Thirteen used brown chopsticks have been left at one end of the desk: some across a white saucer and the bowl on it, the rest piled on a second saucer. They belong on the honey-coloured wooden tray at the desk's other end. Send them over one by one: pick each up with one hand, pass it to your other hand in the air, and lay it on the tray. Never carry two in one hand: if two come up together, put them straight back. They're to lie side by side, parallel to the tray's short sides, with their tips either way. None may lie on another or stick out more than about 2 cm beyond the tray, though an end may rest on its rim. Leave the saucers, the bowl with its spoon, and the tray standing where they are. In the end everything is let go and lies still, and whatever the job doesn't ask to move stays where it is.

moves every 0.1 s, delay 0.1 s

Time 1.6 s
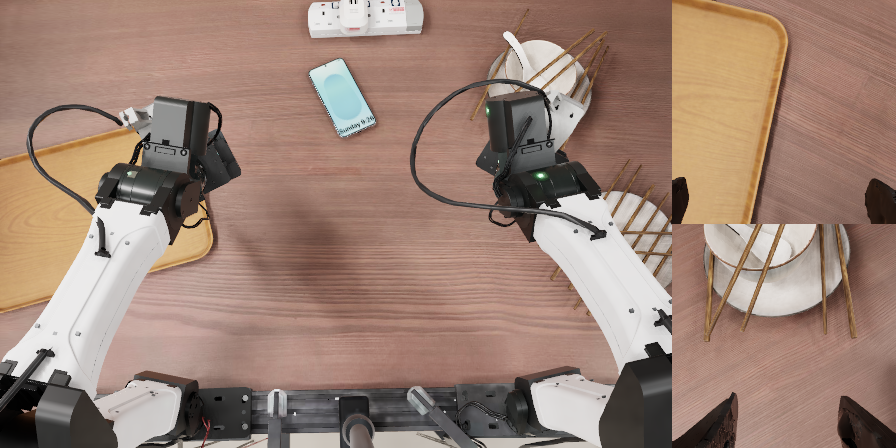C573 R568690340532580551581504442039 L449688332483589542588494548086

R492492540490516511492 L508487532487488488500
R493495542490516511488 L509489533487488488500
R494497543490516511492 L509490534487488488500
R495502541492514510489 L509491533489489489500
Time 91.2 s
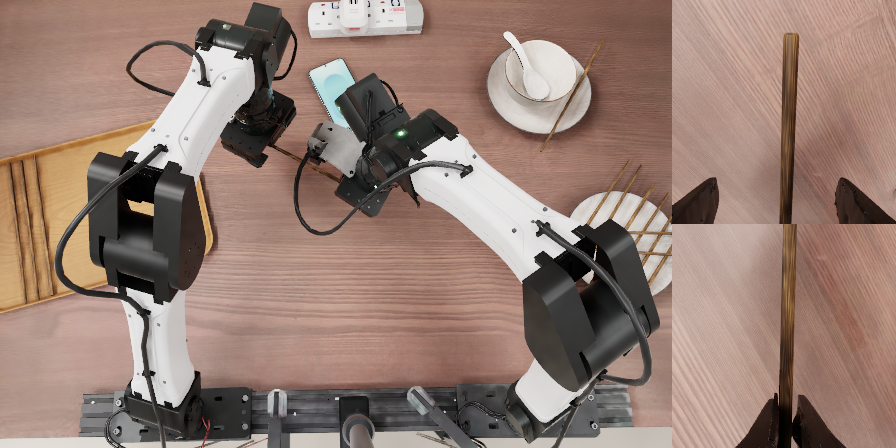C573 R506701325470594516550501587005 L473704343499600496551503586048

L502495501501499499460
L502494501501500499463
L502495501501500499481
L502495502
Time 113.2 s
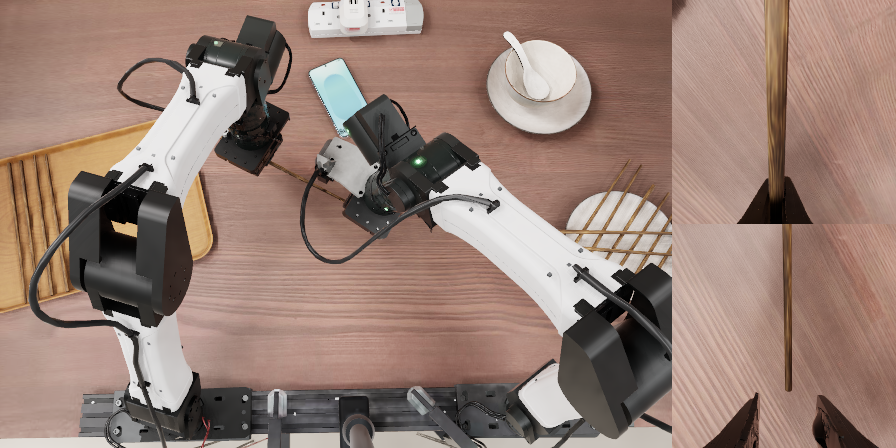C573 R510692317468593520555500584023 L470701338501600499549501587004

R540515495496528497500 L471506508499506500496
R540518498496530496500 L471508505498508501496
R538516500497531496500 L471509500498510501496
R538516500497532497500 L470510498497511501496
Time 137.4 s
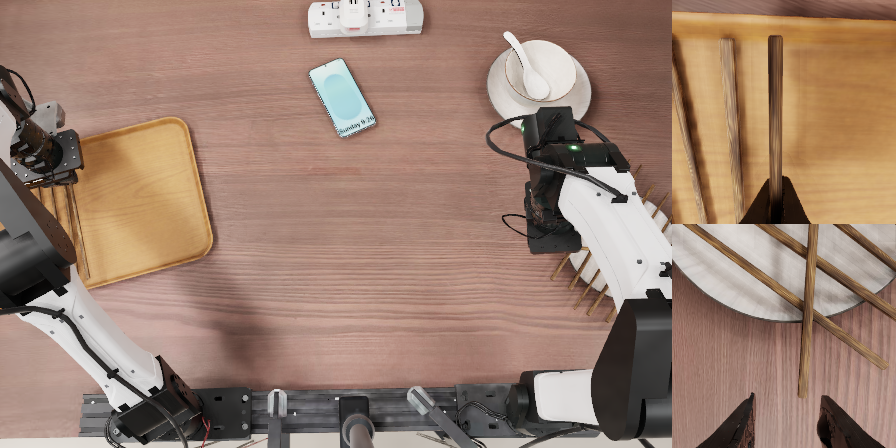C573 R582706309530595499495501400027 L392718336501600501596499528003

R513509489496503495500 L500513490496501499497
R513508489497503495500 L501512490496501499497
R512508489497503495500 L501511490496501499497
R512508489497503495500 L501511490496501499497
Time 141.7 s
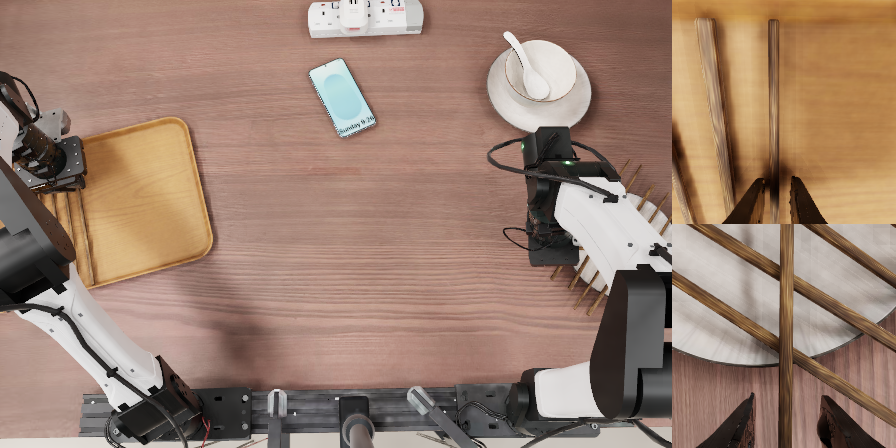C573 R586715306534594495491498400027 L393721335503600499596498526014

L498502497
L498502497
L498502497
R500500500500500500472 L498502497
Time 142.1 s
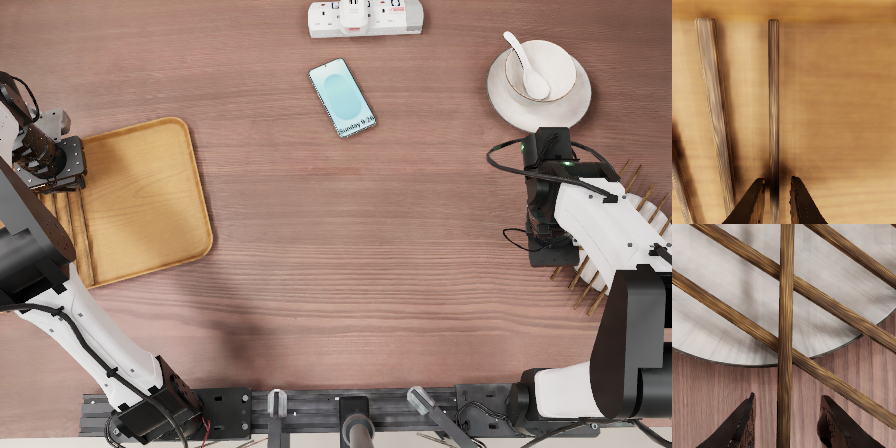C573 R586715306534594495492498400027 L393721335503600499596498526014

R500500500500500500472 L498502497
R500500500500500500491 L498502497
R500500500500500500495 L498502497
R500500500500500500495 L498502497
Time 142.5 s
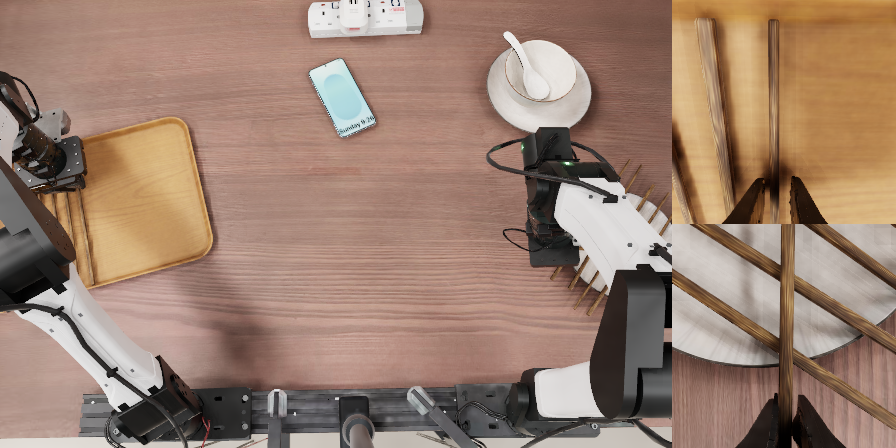C573 R586715306534594495492498400005 L393721335503600499596498526014

R500500500501500500495 L498502497
R496484508504499500495 L495486503502499503500
R493469515507497500495 L491470508505499504500
R489459518508491500495 L492464509505499505500
R487452522510486500495 L493457512506500505500
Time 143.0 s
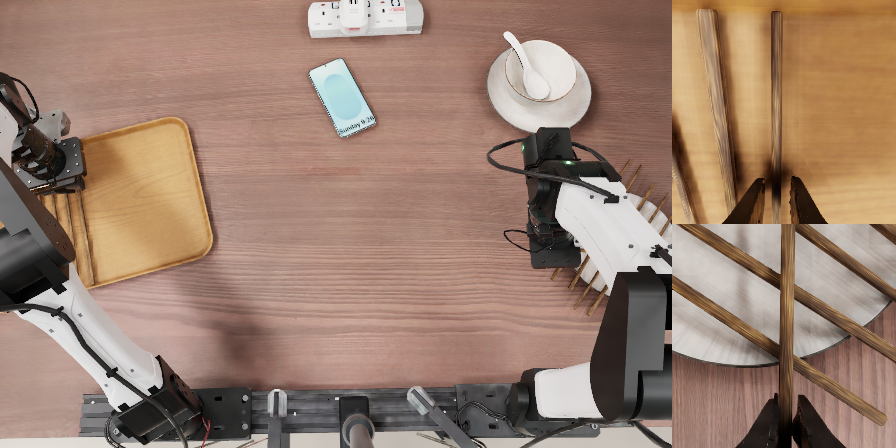C573 R585710306534594497495499400005 L393720332503600495596498528014

R483457519508480500495 L501451520509499506500
R480463516505476499495 L508447523510498506500
R478468515504473499495 L515449523511496505505
R476470515504472499495 L522452525511495505505
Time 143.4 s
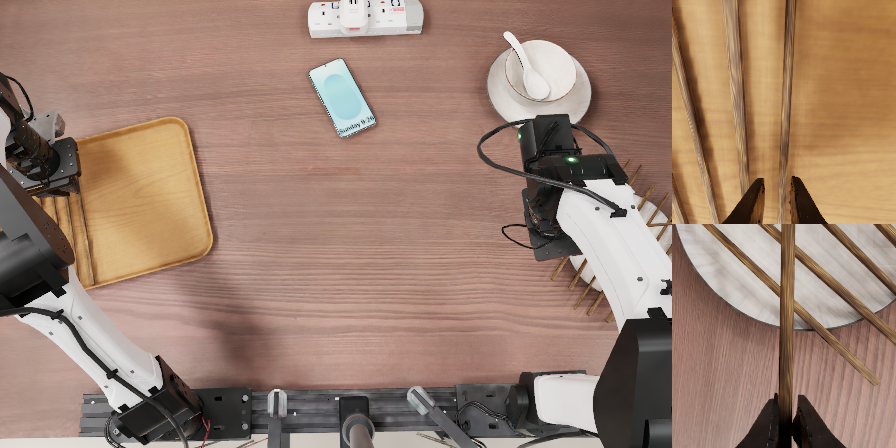C573 R581703309534594506514501401005 L394715331503600494596499529015

R476471514504472499495 L527457524511493505506
R476471513504472499495 L529462520510492504500
R477473512504472499495 L531467516508491503505
R477474511504472500495 L533473512506490502500
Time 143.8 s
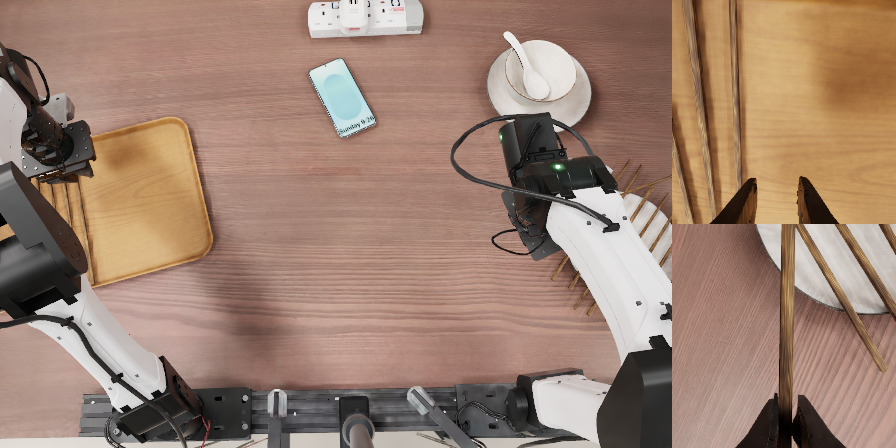C573 R575699310533593514540500408005 L402709335500600498594501533022

R476476510503472500495 L534476510505490501505
R475478509503472501495 L535476508505490501500
R473480509503472502495 L534475508506489501506
R473482508503472502495 L534474508506489501505
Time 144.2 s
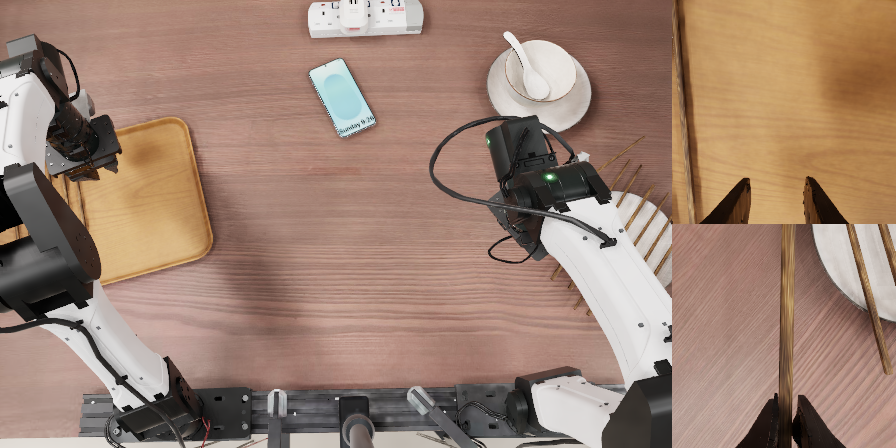C573 R570697311529593521563498422005 L412708335500600496592501540029

R472484508503471502495 L535474509506489501506
R471487508502471503495 L535475509506489501500
R471490506502471503495 L535476508506488501506
R471492505501471503495 L535476507506488500505
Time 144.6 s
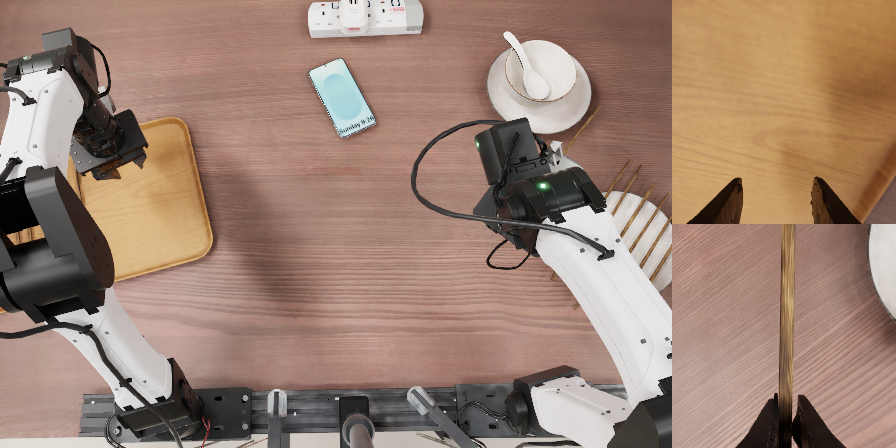C573 R564695313523593527581497441005 L422707336500600495588502548037

R471495503501471503495 L535476507506488500507
R472498500500471502495 L536476507506488500505
R472500498499470502495 L536477506506488500506
R472500498499470502495 L537477506506488500500
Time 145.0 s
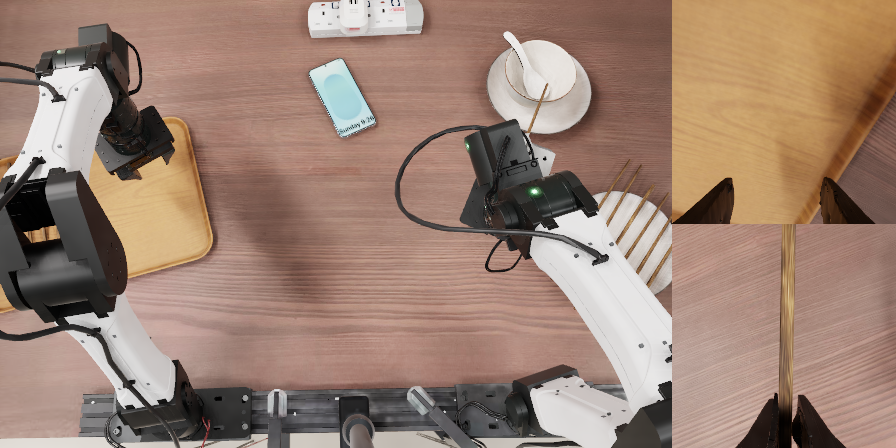C573 R558696314515594532593497464005 L431705336500600494583503556045

R471499499500470503495 L536476506505488499506
R471500498500470503495 L537476506505487499505
R470500497499470503495 L537476508506487499507
R470501497499470503495 L538475511507487499500
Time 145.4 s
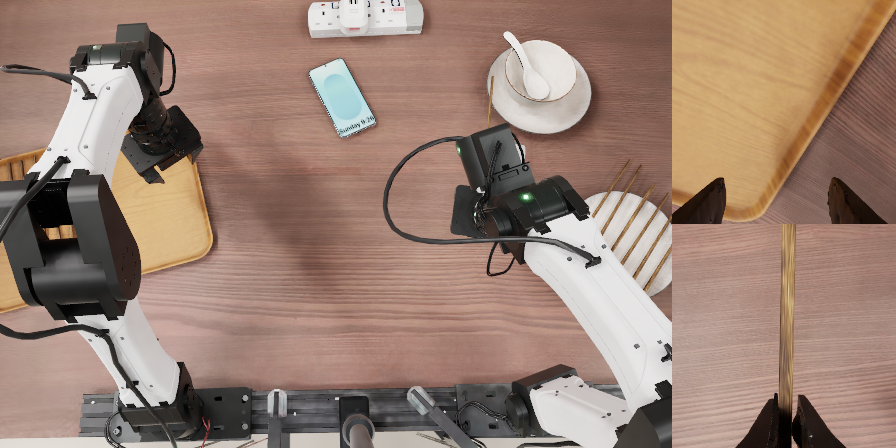C573 R551697314505594534600497494005 L442705334499600490577507564055

R469500499499470504495 L537473512508488499506
R469502499498469503495 L537471514509488499500
R468502499498469503495 L537470516509488498506
R466500500499469503495 L538469516509488498500
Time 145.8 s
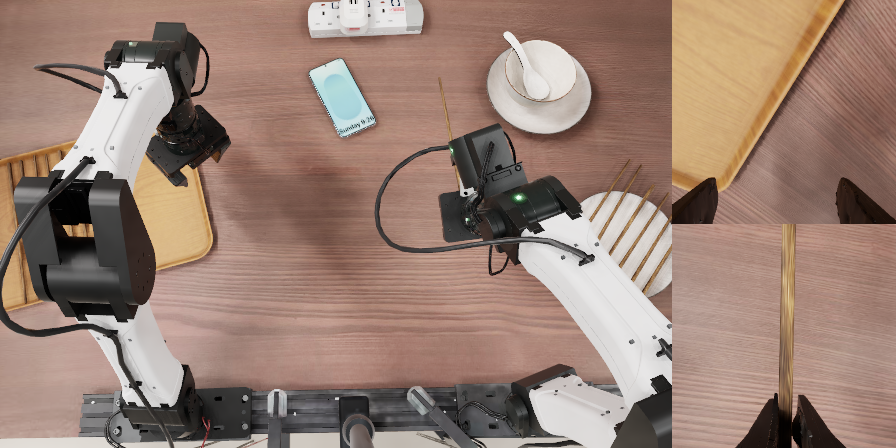C573 R545700315497595531598497520005 L451703334498600490570508571062

R465497502500469504495 L538471516509488498506
R464495503501469505495 L539473515508489498500
R463493506502469505495 L540475514507489498505
R461490508502469506495 L540478514506489497500
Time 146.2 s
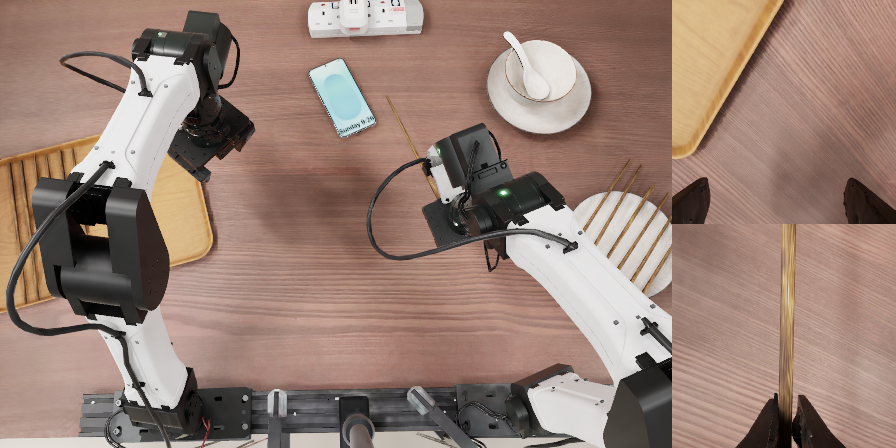C573 R540703314490596527590497543005 L459698336498600493565506576068

R459488509503469506495 L540482512505489497505
R458487510503469507495 L540483511505489497500
R457487509503469507495 L541485510505490497505
R456488509503469507495 L542488508505490497500
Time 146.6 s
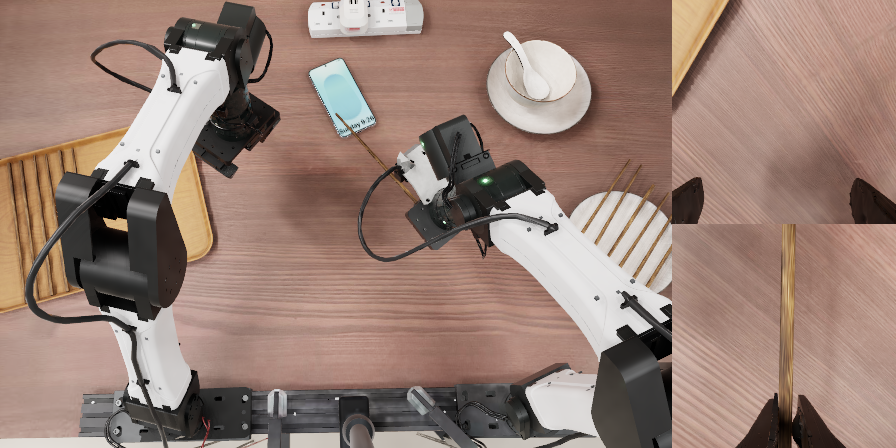C573 R532704316482596521573499568005 L470697337498600494558506581075

R454488508503469507495 L541493506505491497500
R454489508502471507495 L539497505504491497500
R463487506502478507495 L530494506505493496500
R473486503502486506495 L527496506505495496500
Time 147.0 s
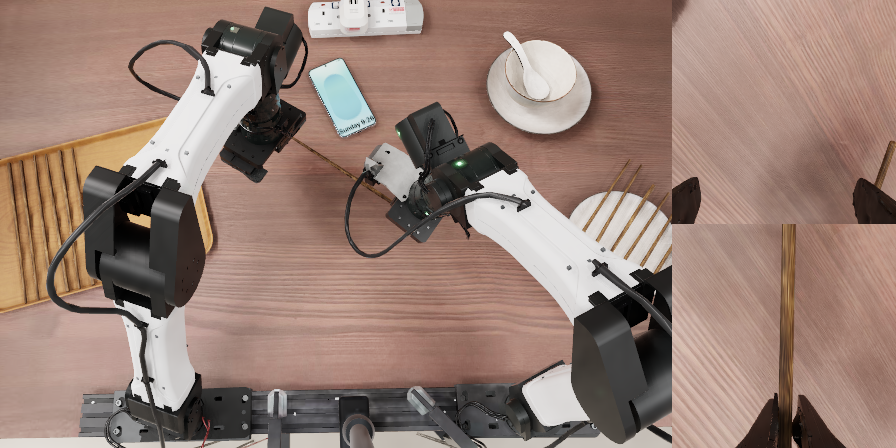C573 R524705318477596516556500583005 L476699335496600492553508584076

R480485501502491506495 L525497506505496496500
R482485501502494506495 L525500503504497496500
R483486501501495506495 L523501501503498497500
R483486501501496506495 L520502499501498497482
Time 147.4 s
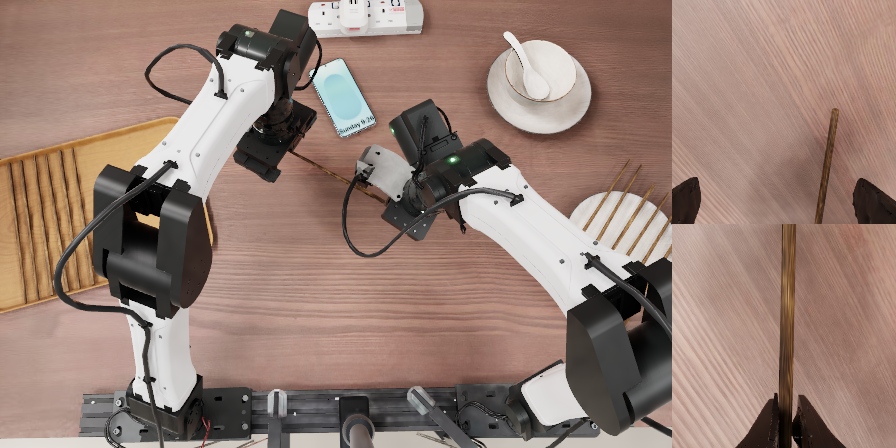C573 R523705318476596516553499585005 L480700337498600496551505586076

R483486501501496506495 L519503499501499497482
R483486501501497506495 L519503499501499497491
R483486501501497506495 L520503498501499497500
R483486501501497506495 L520503498501499497500
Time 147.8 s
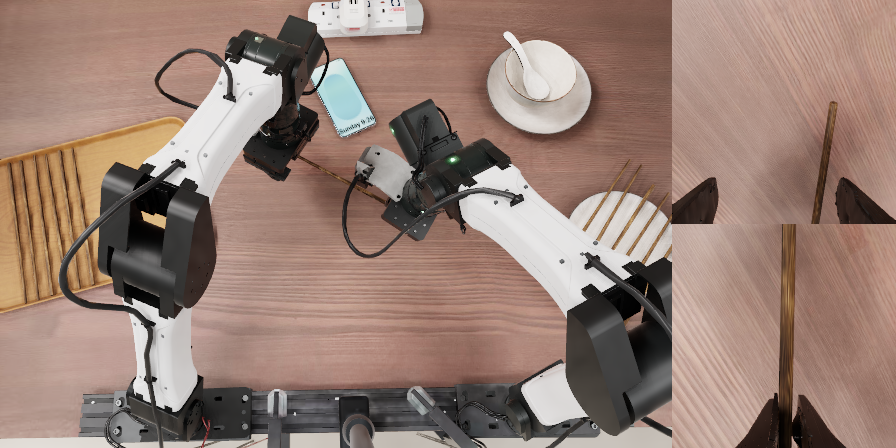C573 R523705317476596516552499585005 L482703336497600496550505586059

R483486501501497506495 L518502499501500497500
R483486501501497506495 L516499499501500497500
R486488501500497505495 L515497500502500497500
R492492500500499503495 L514496500502500497500
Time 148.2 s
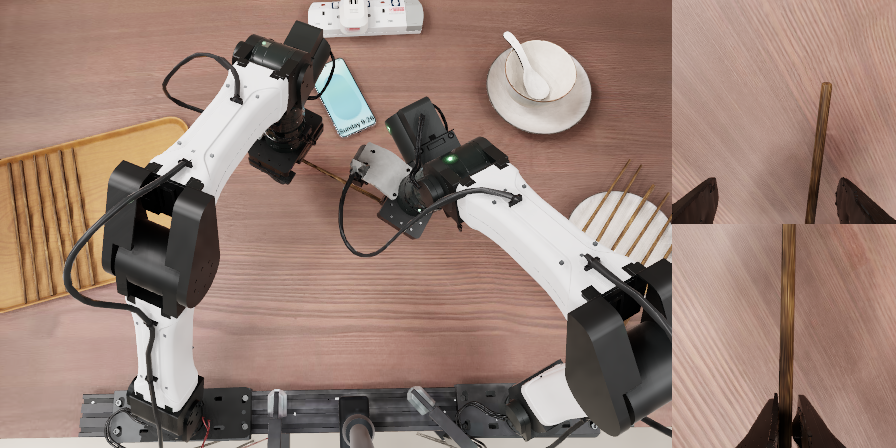C573 R520702318472595516550500586005 L483704336497600495550505586059

R496496500 L514496500502500497500
R498498499 L514495501502500497500
R498499499 L514494501502500497500
R498499499 L514494501502500497500
R499498500 L514494501502500497500
R499498500 L514494501502500497500
L514494501502500497500
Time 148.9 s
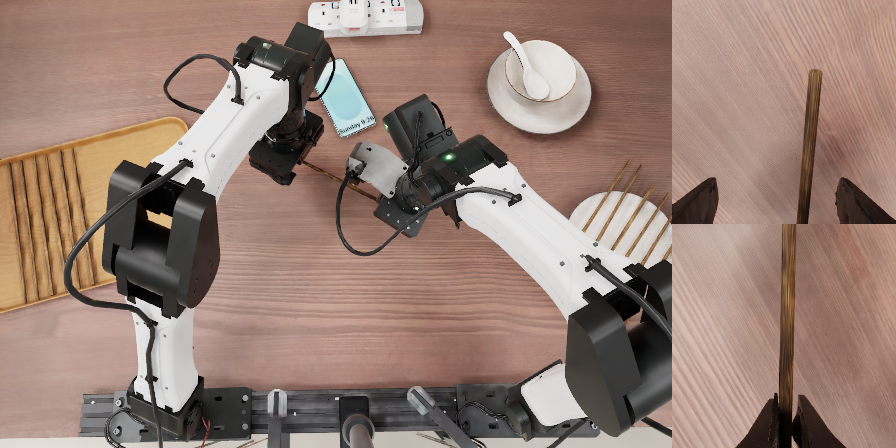C573 R519702318471594516550501587005 L483704335497600495550506586059

L513494502502499497500
L509494503502499497500
L505494505502499498500
L504494505502500498500
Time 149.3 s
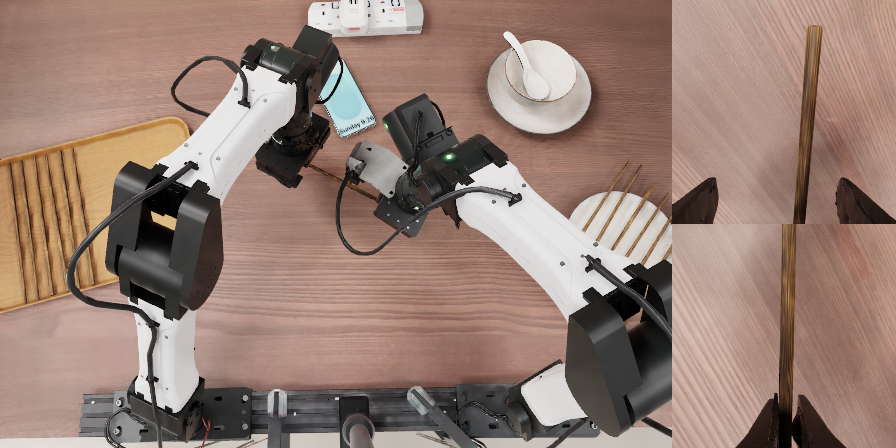C573 R519701318471594516550501587005 L485704334498600495550505586059

L503494506502500498500
L503494505502500498500
L503494506503500498500
L503494506503500498500
L503494505
L502494504
L502494504
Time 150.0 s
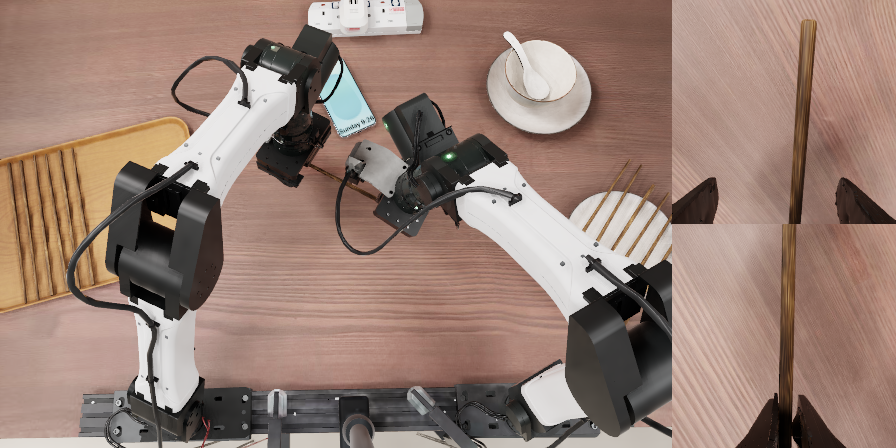C573 R519701318471594516550501587005 L486704335499600496550504586059

L502494504
L502494504
L502494504
L502495504
L501495504
L501495503
L501495503
L501495503
L501495503
L501495503
L501495503
L501495503
L501495503501500500460
L501495503501500500460
L500496502501500500462
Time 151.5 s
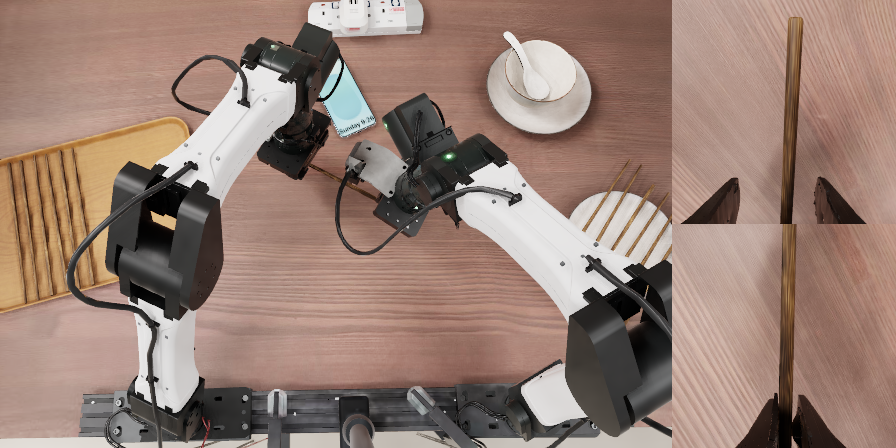C573 R519701318471594516550501587005 L487703336500600497550502587012

L499499500500500500480
hold
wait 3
R500500500500500500519
R501499500500500500519
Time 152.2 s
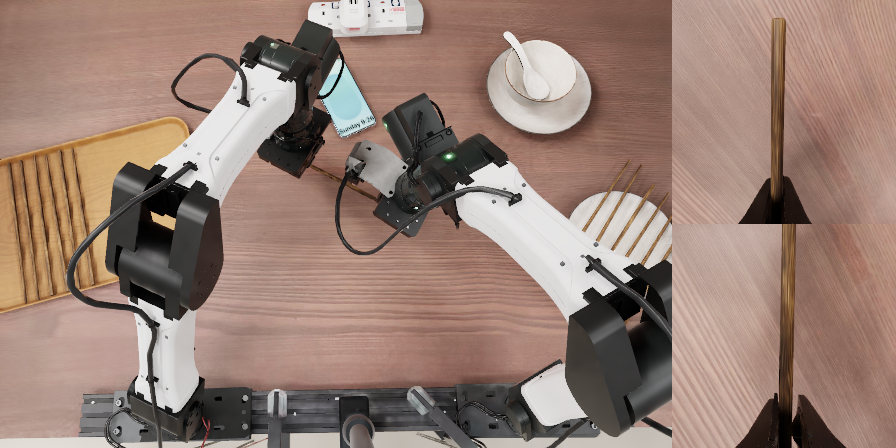C573 R519701318471594516550501587015 L487703336500600497550502587004

R503494498500500500514 L494499503
R506488497 L488500506
R517485495501504501500 L478500510
R527482494503509502500 L468500514500502500497
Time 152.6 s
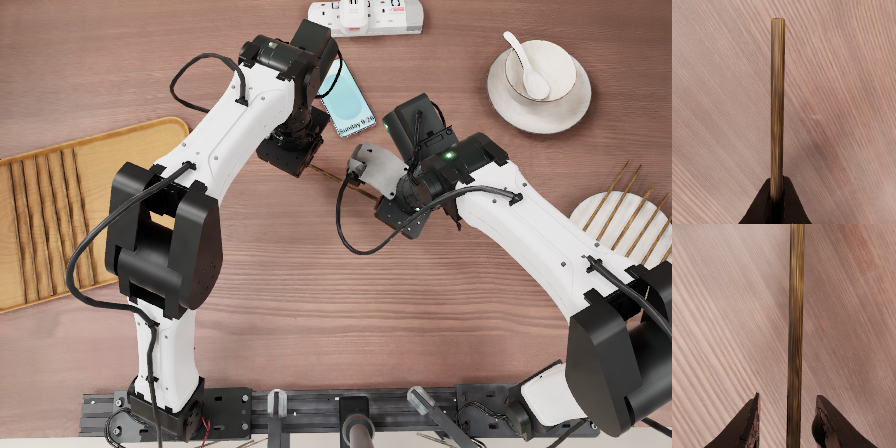C573 R521698316471594515551502586022 L483703338501600497549502587004

R536488491502516501500 L461501512500506500497
R542501485499522500500 L460502509500510500497
R543512482496525498500 L459503502500513501497
R543514484496527498500 L458504496499515501497
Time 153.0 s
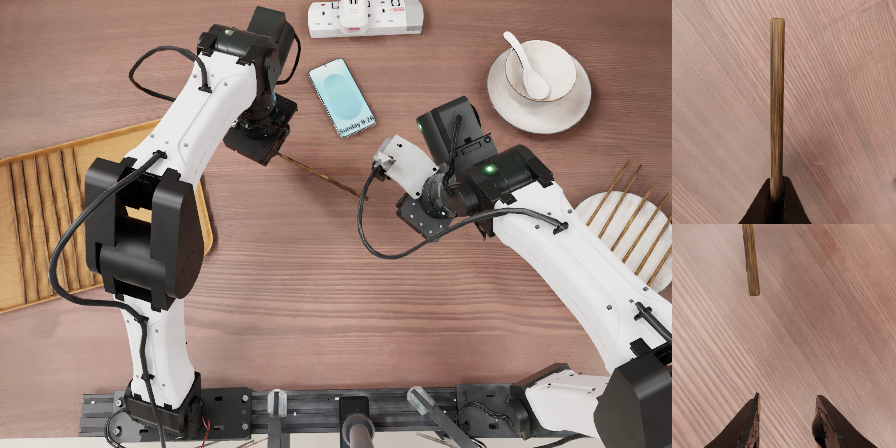C573 R529694314471593522564501577022 L472704342501600497552502586004

R542512487497528498500 L458504491499516501497
R541512487498529497500 L457502491500517500497
R539512488498529497500 L457502491501518500497
R539513488498529497500 L458502490500518500497
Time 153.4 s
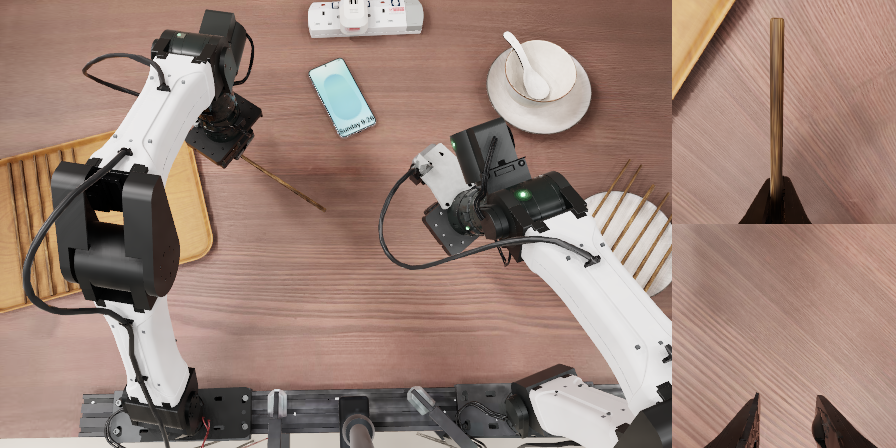C573 R539695311477593528581502558022 L458705341501600497561502579004

R539513488498530497500 L459503489500519501497
R539513487498530497500 L459503490500519501497
R539513487498530497500 L459503490500520501497
R539514486497530497500 L458503490500520501497
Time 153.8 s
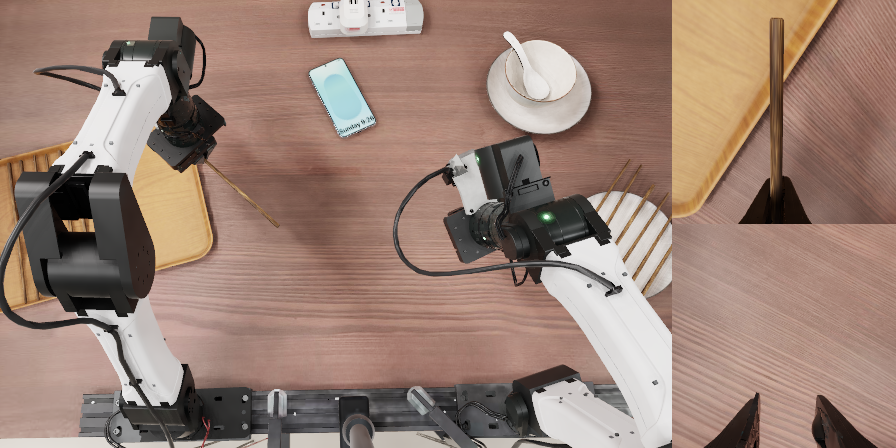C573 R547695309485593534594502534022 L444706340501600497571501570004

R539514485497530497500 L458503489500520501497
R539514485497530497500 L458503489500520501497
R539514484497530497500 L459503489500520501497
R540515484496529497500 L459504490500520501497
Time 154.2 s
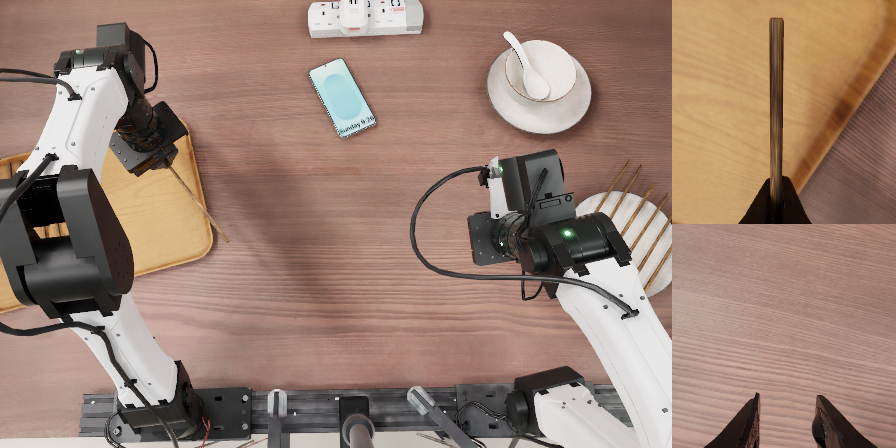C573 R558696306496593536600503504022 L428707338502600498582500557004

R540515483496529497500 L459505489499520501497
R540514483497529497500 L459506490499519501497
R540514481497529497500 L459507491499519501497
R540514481497529497500 L459508493499518501497
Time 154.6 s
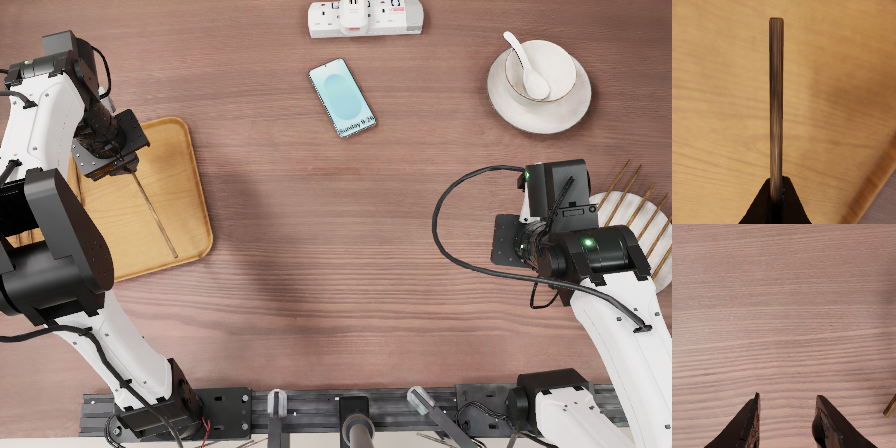C573 R566696304504593535598504480022 L417708336502600498588499547004

R542515480496529497496 L459510495499517501497
R542516479496528497500 L459512497499516501497
R531515482496520497500 L471511498498513500497
R528518482496517497500 L477516499498512500497
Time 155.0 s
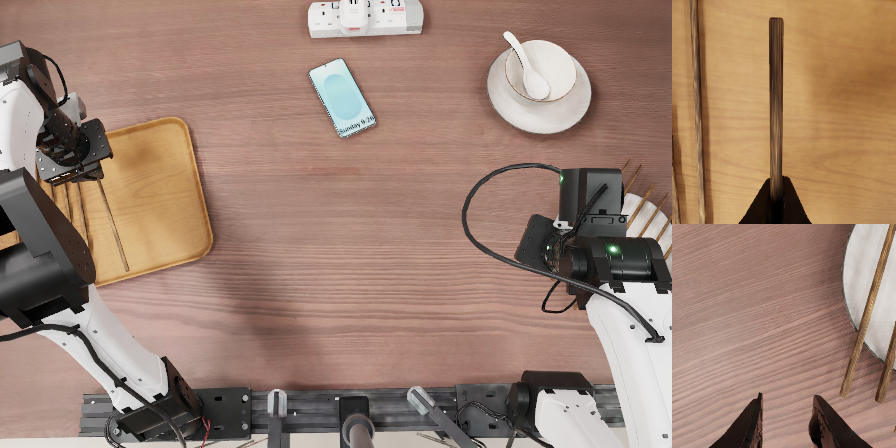C573 R577698301513594533589504454020 L404709334502600499594499535004

R527522483496515498500 L481519499498510500497
R528523483496515498500 L482522499498508500497
R522519487497511497500 L485519498499506500497
R515520489497507497500 L490517499499505501497
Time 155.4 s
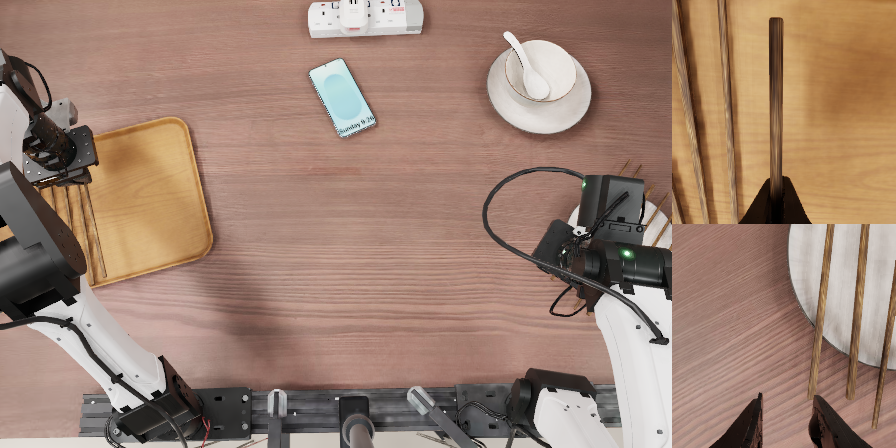C573 R583701299517594531583504444020 L399713334502600499595499530004

R512522490496505497500 L494517499499504500497
R511523489495504498500 L497520496497503500497
R510523489495504498500 L499523494496502499497
R509522489496503498500 L499524492495502499497
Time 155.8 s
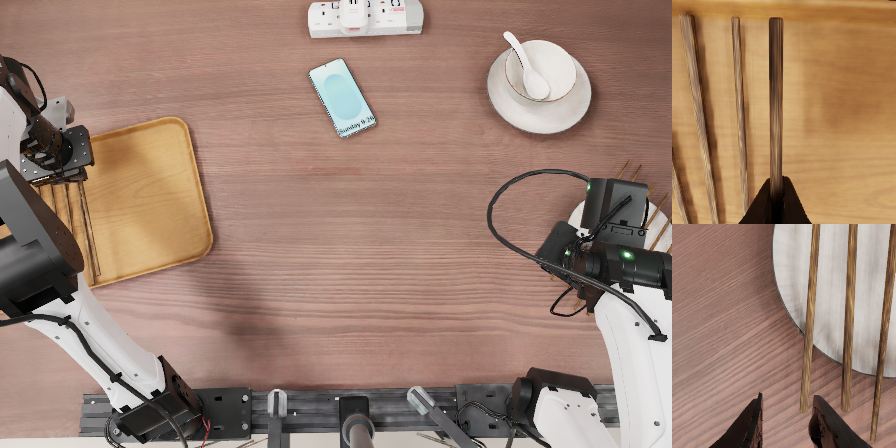C573 R585703300518594531581504442020 L398714336500600502596499528004

R508522489496502498500 L500524490495501499497
R508522489495502498500 L500525489495501499497
R507519489495502498500 L501523488495501498497
R507517489495501498500 L501521487494501498497
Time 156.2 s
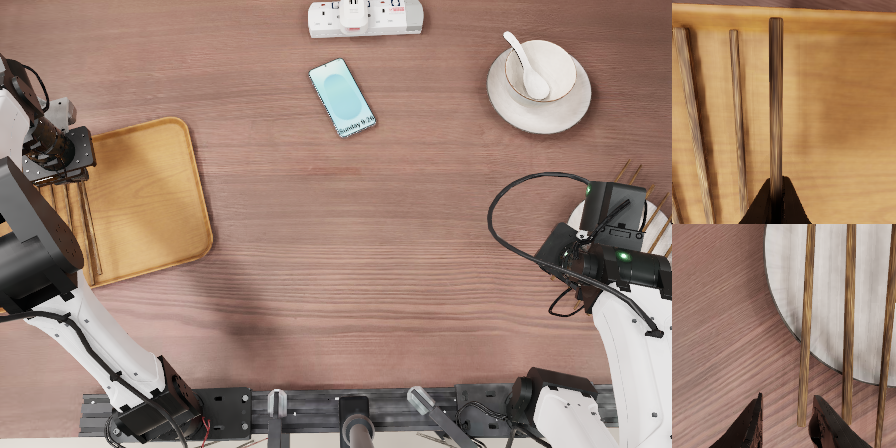C573 R585706300518594530581504441020 L397717337500600502596499528004

R506514489495501498500 L501518488494501498497
R506514488495501498500 L502517489495501498497
R506513488496501498500 L502516489495502499497
R506513489496501498500 L502516489495502499497
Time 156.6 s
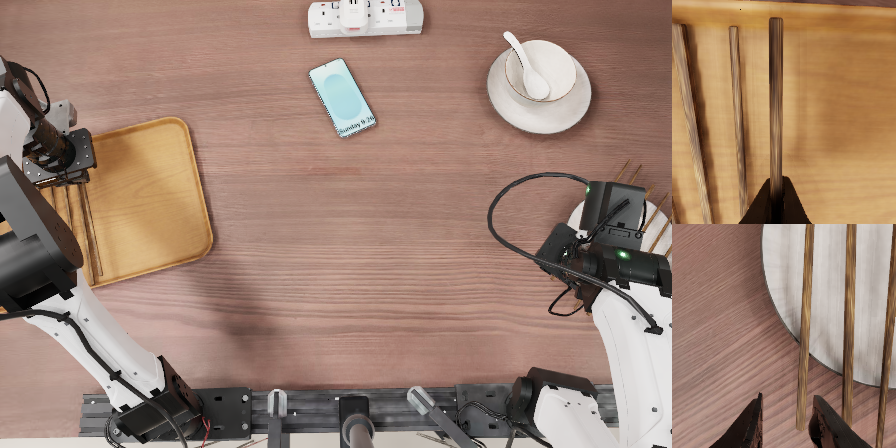C573 R586706300518594530580504441020 L397718336501600501596499528004

R505513489496501498500 L502516489495501499497
R505512489496501498500 L502516489495501499497
R505512489496501498500 L502516489495501499497
R505512489496501498500 L502516489495501499497
R505512489496501498500 L502516489495501499497
R505512489496501498500 L501513491496501499497
R505510491497501498500 L499508494
R505506495498500498500 L498503497
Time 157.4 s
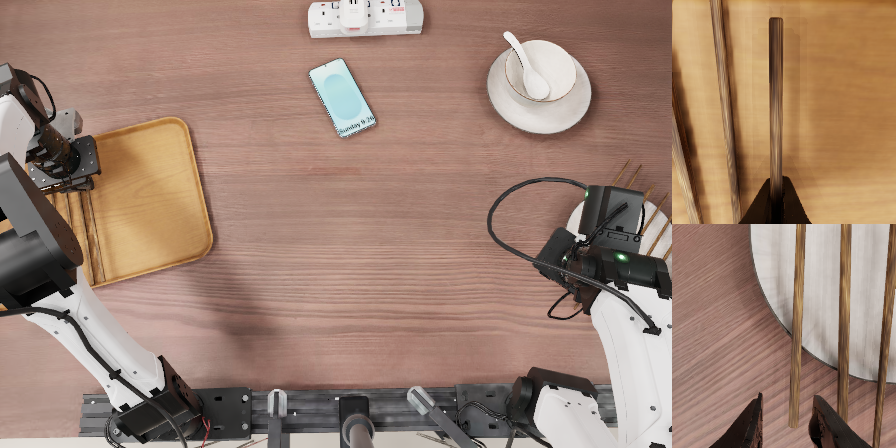C573 R586709298518594528580502440020 L398721334502600498596499528004

R503503497 L498502498
R502501499 L498502498
R502501498 L498502498
R502501499 L498502498
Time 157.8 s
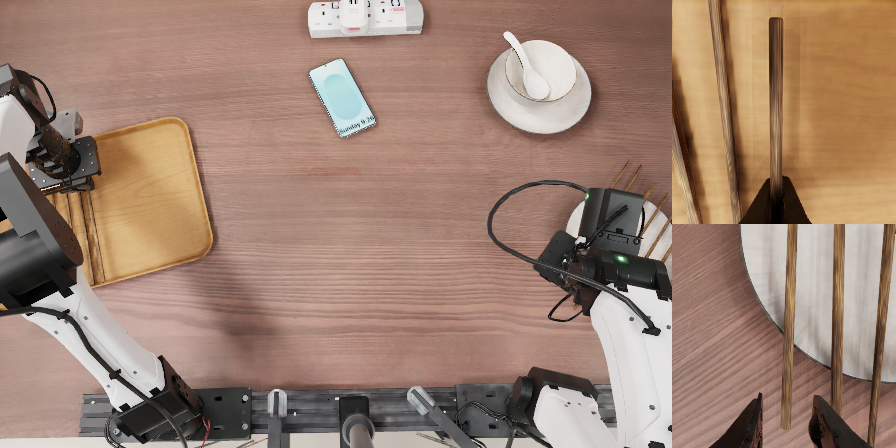C573 R586709297519594527580501440020 L398721334502600498596499527004

R502502499 L498502498
R502502499 L498502498
R502502498 L498502498
R502502498 L498502498
R502502498 L498502498
R502502498 L498502498
R502502498 L499502498
L499502498
L499502498
L499502498
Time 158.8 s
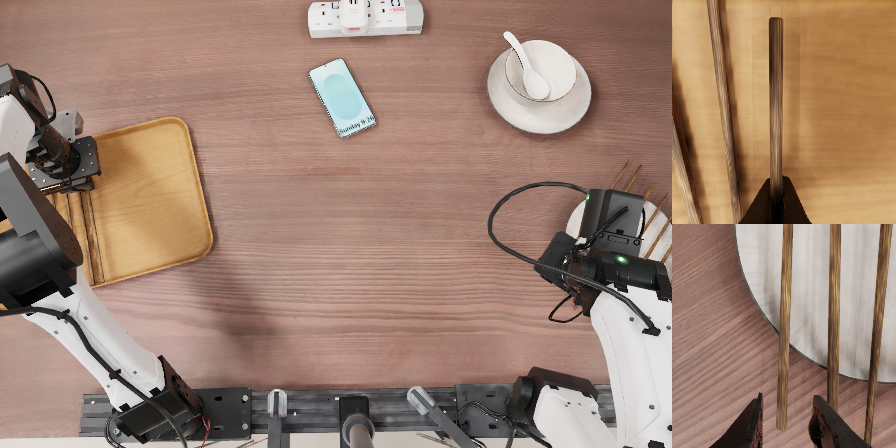C573 R587710297519594527580500440020 L398721334502600498596499527004

L499502498
L499502498
R500504502 L499502498499500500514
R500509503 L499502498499500500511
R500512502 L498502498499500500507
R500513500 L498502498
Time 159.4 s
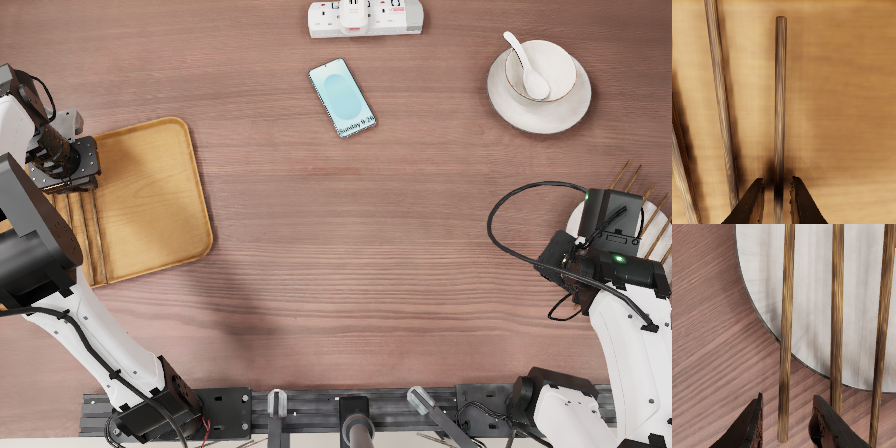C573 R587712298520594528580500440020 L398721335502600498596498527014

R500511500 L498502498
R500507500 L498502498
R500506500 L499502498
R500507501 L499502498
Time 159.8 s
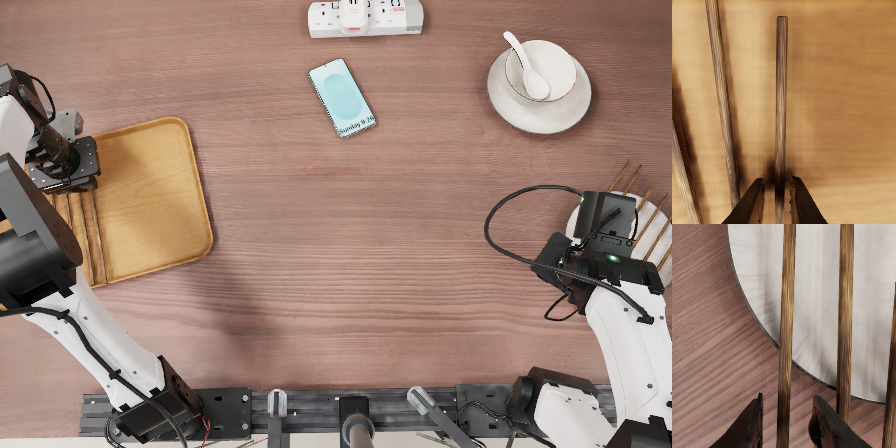C573 R588714298520594527580500440020 L398721334502600498596498526014

R500508500 L499502498
R500507499 L499502498
R500505499 L499502498
R500503500 L499502498
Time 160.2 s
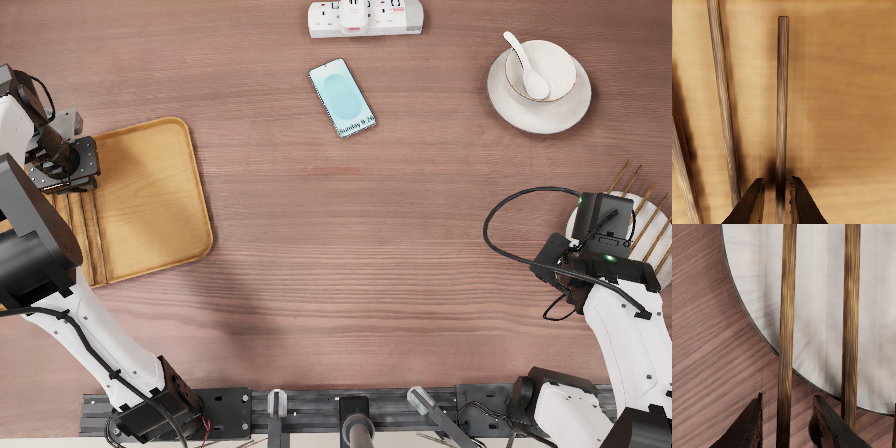C573 R588717299520594527580500440020 L398721334502600498596498527014

L499502498
L499502498
L499502498
L499502498
L499502498
L500502498
L500502498
L500502498
L500502498
L500502499
L500502498
L500502499
R499500500500500500480 L500502499
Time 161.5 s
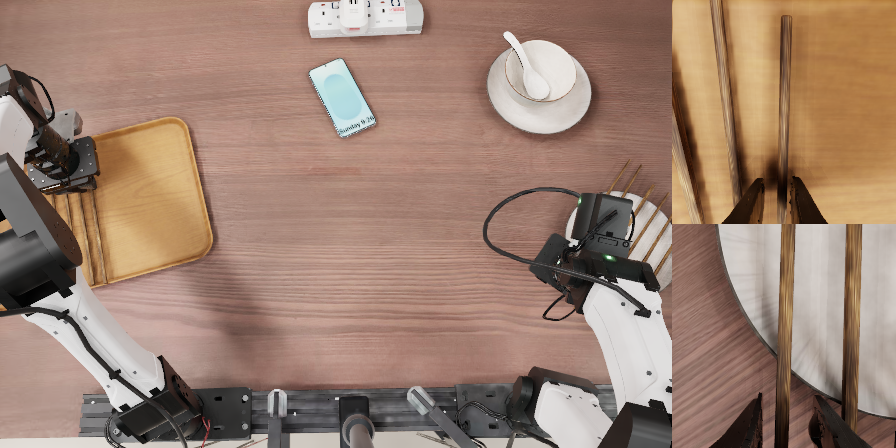C573 R588717298520594527580500440020 L398721334502600498596499527014

R499500500500500500480 L500502499
R499500500500500500495 L500502499
R499500500500500500495 L500502499
R499500500500500500495 L500502499
R499484507503499499495 L497484505502500502500
R499467514506498499495 L494466510505500503500
R495455517507494498495 L499456513506499504500
